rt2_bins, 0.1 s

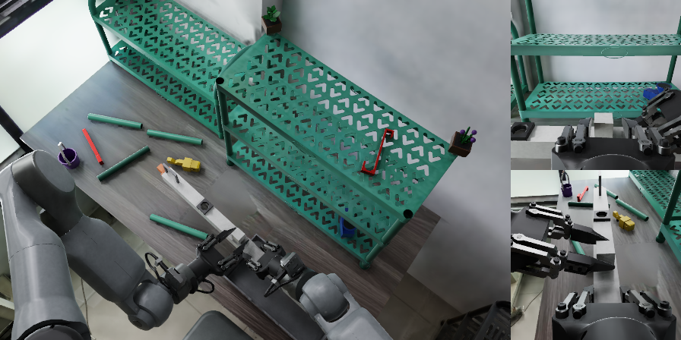R 412 188 132, 7 76 -65, 100 -9 -1, 34. L 414 213 179, 94 -10 -33, -10 -100 1, 47. Camera 155 -40 1320, 34 27 -90, 62 -79 0

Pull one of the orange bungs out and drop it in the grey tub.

0 128 128 127 127 128 128 255 123 128 130 128 128 128 120
